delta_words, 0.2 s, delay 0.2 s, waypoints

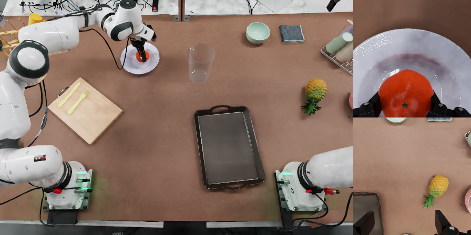R 560 549 607, -1 99 -10, 100 2 8, 89. L -214 993 757, 1 100 0, 39 -1 -92, 66. Camera 1026, -1 93 36, 100 2 0

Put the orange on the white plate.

R right 0 open 1 L up 1 near 1 tipaway 0 close 33
